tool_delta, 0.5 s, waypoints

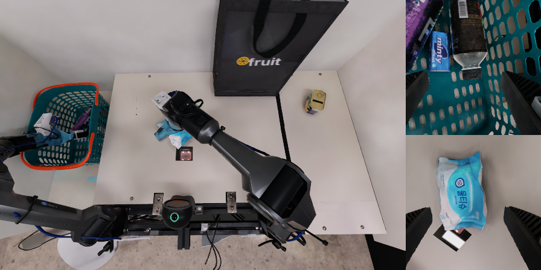R -96 562 211, -17 97 20, 75 0 66, 93. L -554 705 231, 38 80 46, 92 -37 -11, 92. Camera 812, 0 95 30, 100 0 0

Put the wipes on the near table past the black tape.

R501494513500500499501 L500502504498501499501
